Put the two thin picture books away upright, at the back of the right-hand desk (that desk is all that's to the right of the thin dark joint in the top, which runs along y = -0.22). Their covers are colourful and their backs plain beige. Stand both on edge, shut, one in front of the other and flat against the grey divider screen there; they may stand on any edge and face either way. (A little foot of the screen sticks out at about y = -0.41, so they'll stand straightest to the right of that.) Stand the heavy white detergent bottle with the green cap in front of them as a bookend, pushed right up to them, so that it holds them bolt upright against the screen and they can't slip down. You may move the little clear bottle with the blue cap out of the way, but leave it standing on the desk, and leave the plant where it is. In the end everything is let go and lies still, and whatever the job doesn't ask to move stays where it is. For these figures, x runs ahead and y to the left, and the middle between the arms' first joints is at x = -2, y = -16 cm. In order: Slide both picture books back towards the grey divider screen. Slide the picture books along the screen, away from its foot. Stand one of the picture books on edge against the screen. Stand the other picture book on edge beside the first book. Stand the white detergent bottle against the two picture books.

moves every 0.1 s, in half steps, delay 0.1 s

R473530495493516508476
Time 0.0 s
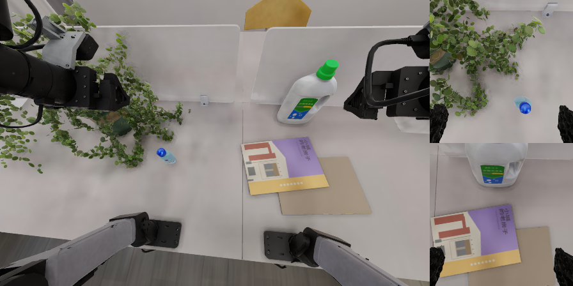C563 R572561297507587549600498491094 L435563309506588548599499490094

R443560489485532517476
R424582482482546522488
R427576477485560521500
R436568475490570517500
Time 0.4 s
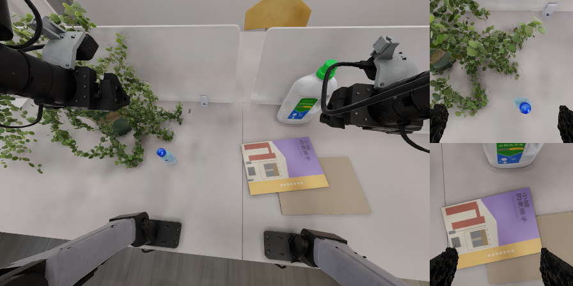C563 R561573296502593537598505483071 L435563309506588548599499490094

R437566476492574516500
R436572478490576517500
R435574479490578517500
R430578481489578519500
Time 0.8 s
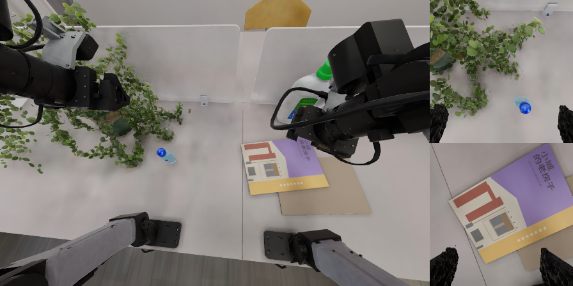C563 R548587291502597525589509456071 L435563309506588548599499490094

R425586480486580519500
R420598482481582519500
R413604482478582521500
R404608477478584524500
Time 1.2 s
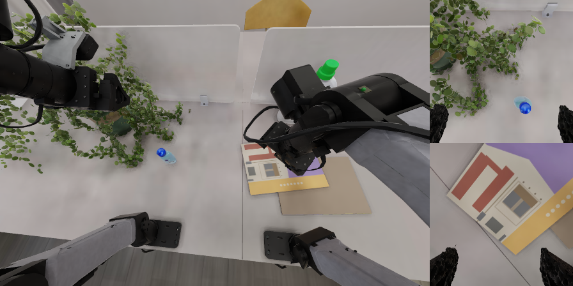C563 R535601287501599515569510429071 L435563309506588548599499490094

R397610473476586528500
R391612467473588528500
R388612465471588529500
R421596476479566523500
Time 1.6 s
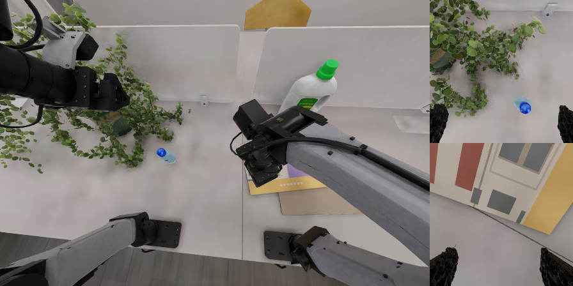C563 R520619282494600502538504408071 L435563309506588548599499490094

R455576489489544514500
R479552499497528510500
R488540500497516505500
R495534497496510502500
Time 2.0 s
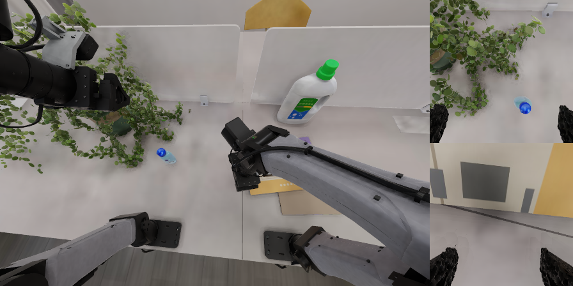C563 R512631281487599500518502402071 L435563309506588548599499490094

R498532492495506501500
R503528488494504499500
R504526486494502499500
R505520484492502498500
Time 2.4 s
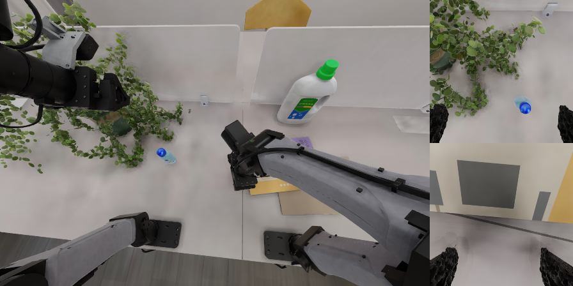C563 R511635282485599502515504401071 L435563309506588548599499490094

R506516483492502498500
R506512483492502498500
R506512483492502498500
R506512483490502497500
R507512481490502497500
R506512483490502497500
R506512483492502498500
R536518475487504487500
R565522467483508478500
R574524463482508475500
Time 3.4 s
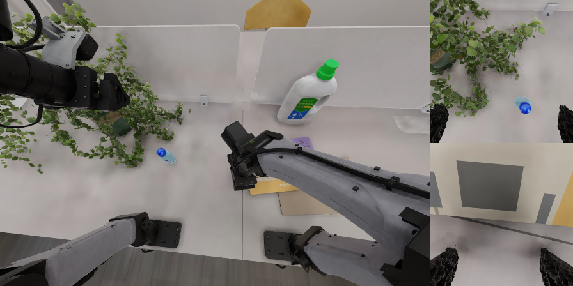C563 R512635282485599501515504401071 L435563309506588548599499490094

R597524463482510475500
R618520464484510476500
R637520467485506475500
R640522466487498476500
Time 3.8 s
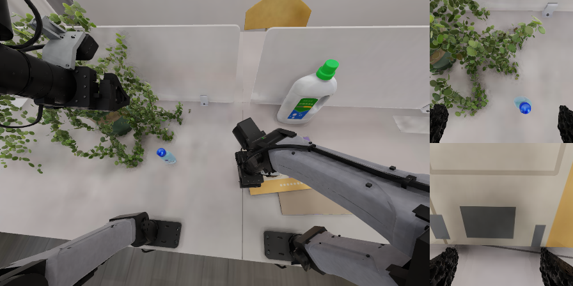C563 R519636284483599501507502400071 L435563309506588548599499490094

R636524465487492476500
R634526464487490476500
R634526464485490475500
R637518464485490475500
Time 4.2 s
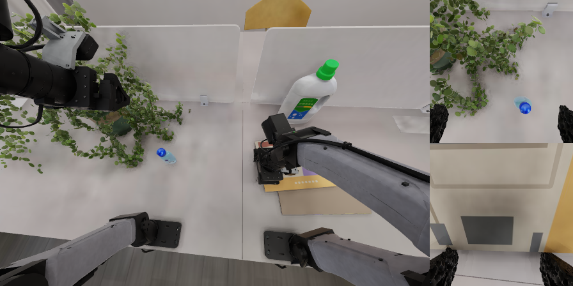C563 R535635287481598504503504400071 L435563309506588548599499490094

R638516462486492473500
R641512461484494472500
R657512462484494472500
R641516461483494473500
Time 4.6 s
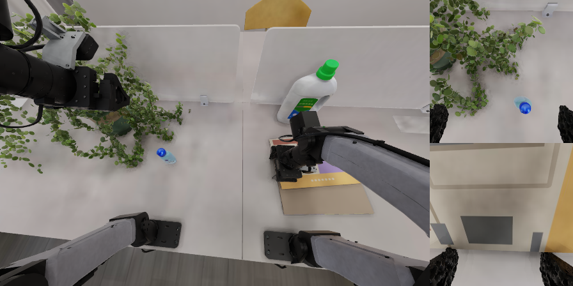C563 R549635288482598506499506400071 L435563309506588548599499490094

R621512463483492478500
R617510468484492481500
R594510473484492481500
R594512476486494480500
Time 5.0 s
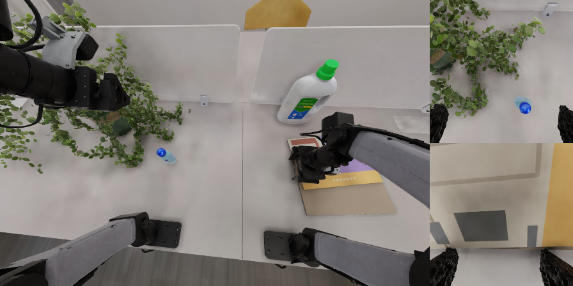C563 R566635287484599506496505400071 L435563309506588548599499490094

R599516476485496482500
R589514477485498482500
R599514476485498479500
R608514477486500480500
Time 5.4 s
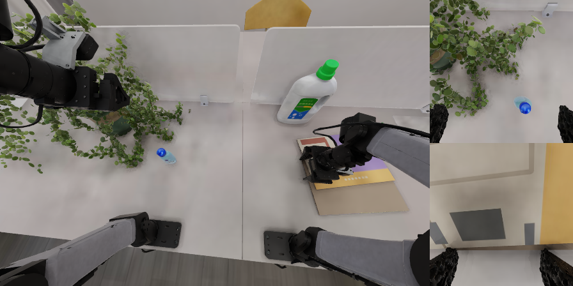C563 R573635287483598505495505400071 L435563309506588548599499490094

R601512477487500478500
R610512478486500477500
R612514477486496477500
R599514480486496480500
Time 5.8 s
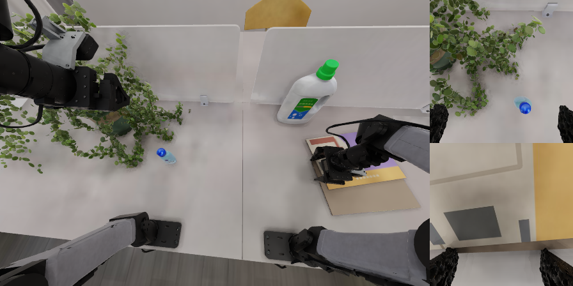C563 R583635286483598505493504400071 L435563309506588548599499490094

R577492481487496478500
R553464483487494478500
R532432486488494481500
R512404488492496486500
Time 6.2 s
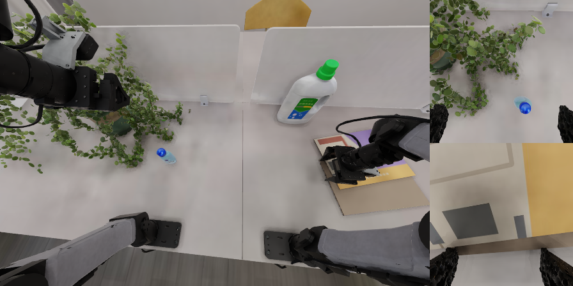C563 R591634286488599504493503400071 L435563309506588548599499490094

R495420481492498493500
R487448471489498498500
R484478472487498502500
R487490476487498502500
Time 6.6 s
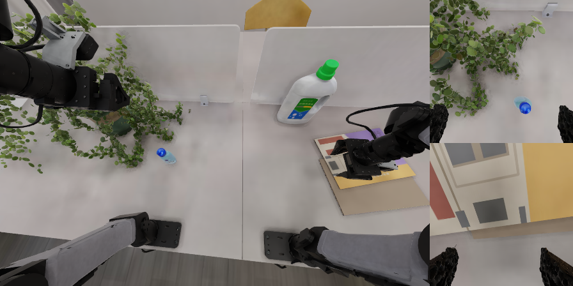C563 R593625287493600505494504400071 L435563309506588548599499490094

R500500500500500500500
hold
hold
R496500495
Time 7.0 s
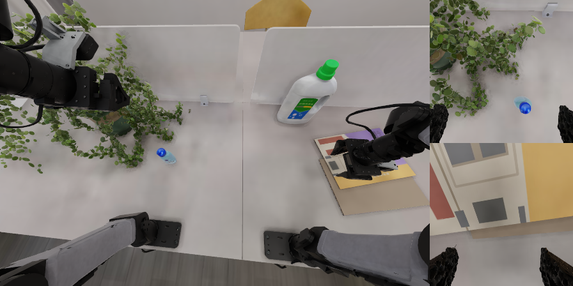C563 R594625287494600505494505400071 L435563309506588548599499490094

R495500492
R495500492
R495500492
R494500494
R494500494
R495500492
R495500492
R494500494
R496500495
R498500496
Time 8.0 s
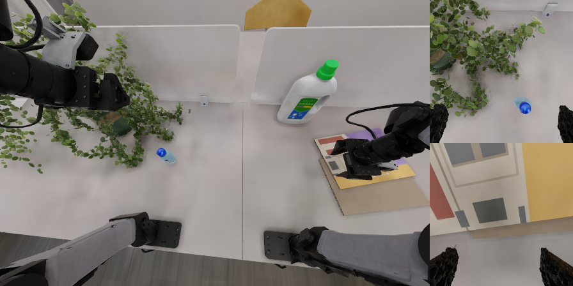C563 R594625287494600505494505400071 L435563309506588548599499490094

hold
hold
hold
hold
R515500476498478499519
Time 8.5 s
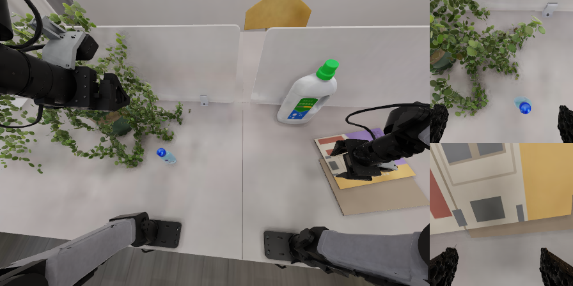C563 R593625287493600505494504400071 L435563309506588548599499490094

R530502455496456500519
R541502436496438500511
R545502427494426499500
R542504423494418499500
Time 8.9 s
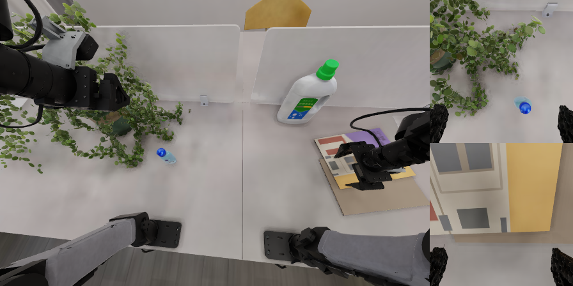C563 R599625279491600503514504401089 L435563309506588548599499490094

R542502423492414498500
R542502423492412498500
R542502423492410498500
R543502421492410498500
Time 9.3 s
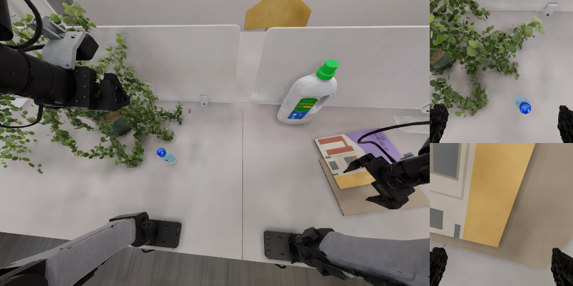C563 R605626268492600498549502413089 L435563309506588548599499490094

R544502419492410498500
R544502419492410498500
R545502422491410499500
R545502422491410499500
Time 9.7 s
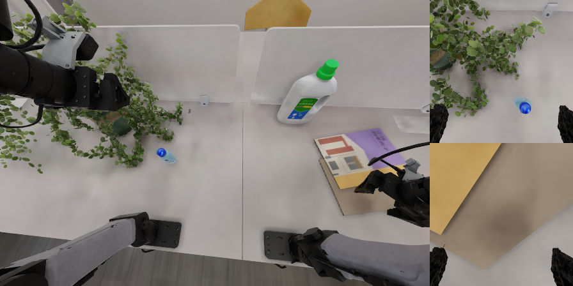C563 R612626256493600493578501438089 L435563309506588548599499490094

R548502424492410498500
R550502425492410498500
R555504426492410498500
R544524452495432497500
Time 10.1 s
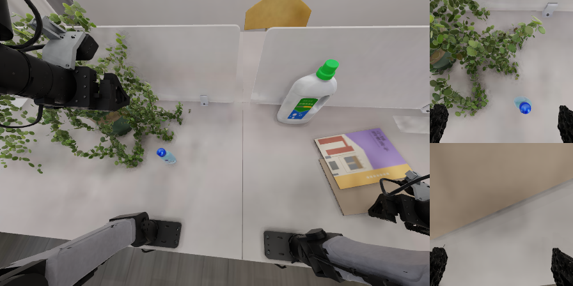C563 R617626245495599489595501468089 L435563309506588548599499490094

R533544473496454495500
R521552492498472496500
R518550497498484496500
R523538500497490493500
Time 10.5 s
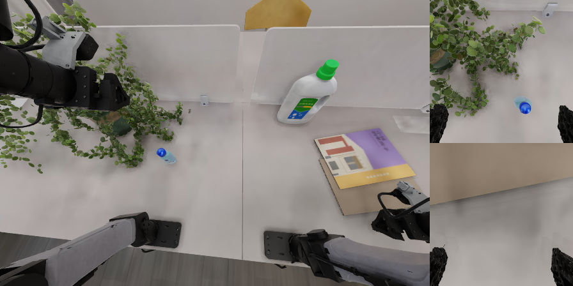C563 R618631240496599488599503489089 L435563309506588548599499490094

R523532500498494492500
R522530499498496492500
R517528499499496495500
R516522500
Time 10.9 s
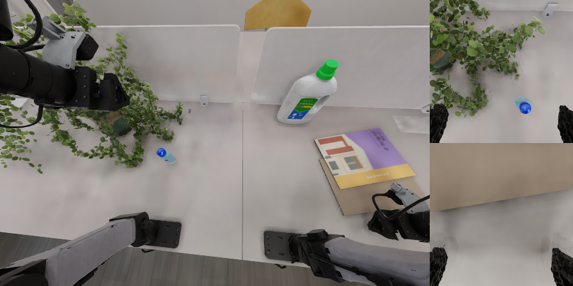C563 R619634240498599488600501491089 L435563309506588548599499490094

R516516500
R514512499
R513512498
R513512498
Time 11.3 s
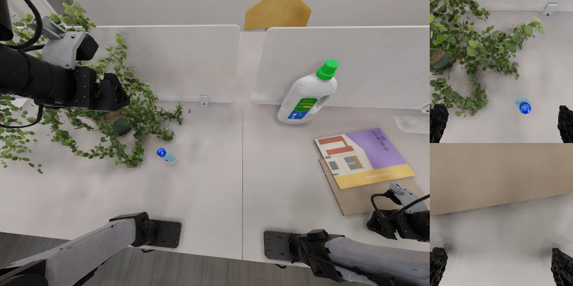C563 R620635241498599488600501491089 L435563309506588548599499490094

R510512499
R508510498
R505508499
R505508499
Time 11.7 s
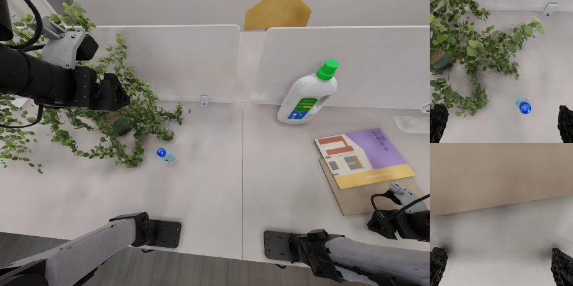C563 R621636240499599487600500492090 L435563309506588548599499490094

R504508500
R496514521506500501500
R490520543512498503500
R493518566512498503500
R497516585512500503500
R500514603517504503500
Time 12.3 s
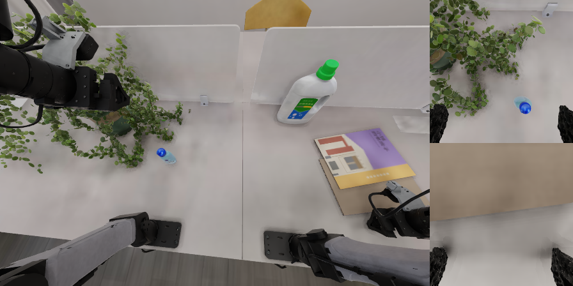C563 R620636244500599484600499497090 L435563309506588548599499490094

R505508608517510503500
R507508612520514503500
R509510627522514502500
R514508642523516500500
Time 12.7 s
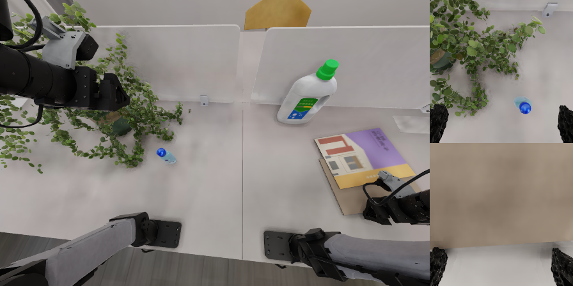C563 R621636250500598481600500499090 L435563309506588548599499490094

R509510639526514499500
R507512626525516501500
R510508630527516502500
R514506647528516501500
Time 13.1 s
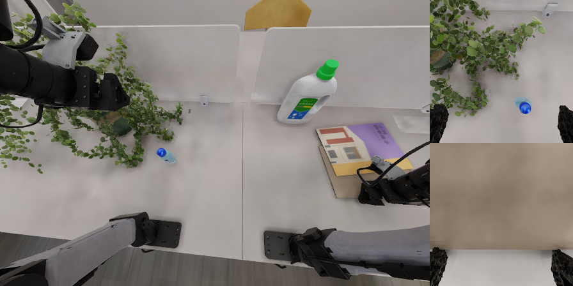C563 R622636263500598479600500498090 L435563309506588548599499490094

R511506647531514500500
R508510633528512501500
R507512631525512501500
R506512632525510501500
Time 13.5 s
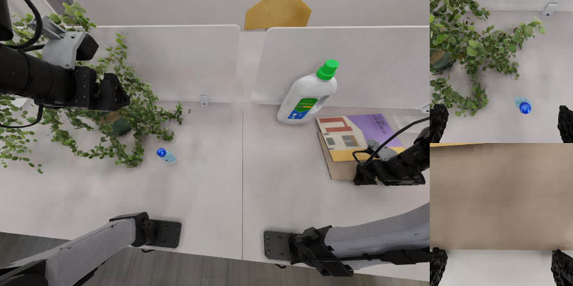C563 R624636275500598481600499497090 L435563309506588548599499490094

R505510634525508501500
R503486610525508501500
R500462584524508503500
R498434557522508502500
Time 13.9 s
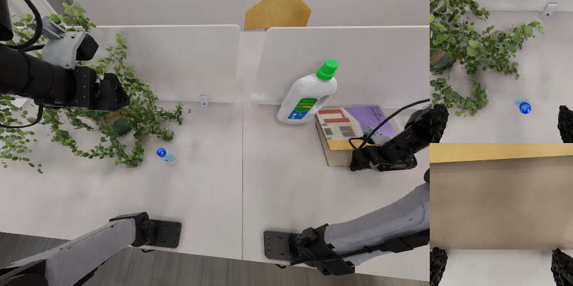C563 R625635287501599483600499496090 L435563309506588548599499490094

R497414540520506503500
R489426522511506505500
R481446507508504507500
R482462503507504504500
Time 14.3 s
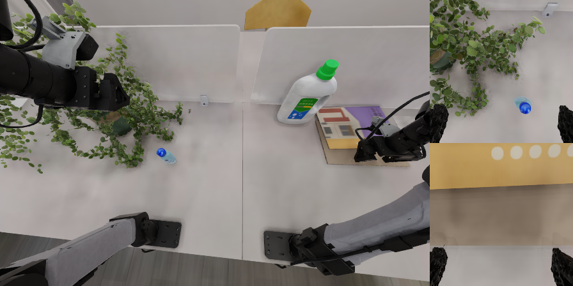C563 R627630292501599489600498495090 L435563309506588548599499490094

R485466505507504504500
R500500500500500500500
hold
hold
hold
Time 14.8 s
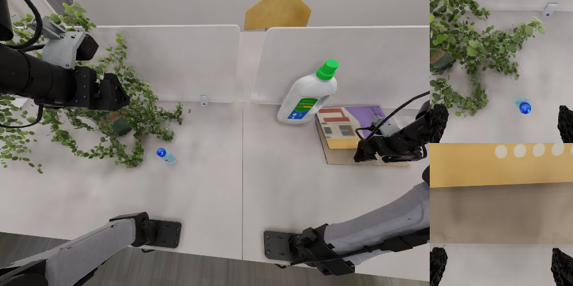C563 R626630292501599489600499495090 L435563309506588548599499490094

hold
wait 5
R498496503499530497460
R498494508499560495460
R498490511499586490460
